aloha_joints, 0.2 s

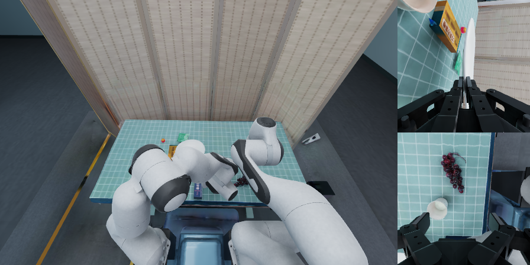R joints 1 -41 1 -154 0 112 46, 326 -243 296, -2 0 -100, -100 -1 2, 85. L joints -36 19 -18 -138 87 103 70, 438 7 134, 78 53 -32, 27 18 95, 4. Camera -74 3 1061, 62 1 -78, 1 -100 0
[-0.633, 0.332, -0.318, -2.404, 1.510, 1.798, 1.224, 0.04, 0.011, -0.709, 0.015, -2.688, 0.007, 1.962, 0.796, 1.00]

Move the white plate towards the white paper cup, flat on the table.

[-0.658, 0.431, -0.327, -2.326, 1.561, 1.826, 1.222, 0.00, 0.011, -0.709, 0.015, -2.688, 0.007, 1.962, 0.796, 1.00]
